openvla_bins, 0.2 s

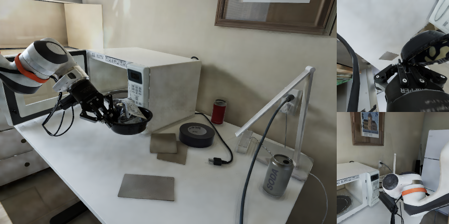R -200 39 747, 63 78 4, 66 -56 50, 14. Camera 479, 7 -92 -39

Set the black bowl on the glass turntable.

111 120 141 129 115 121 0
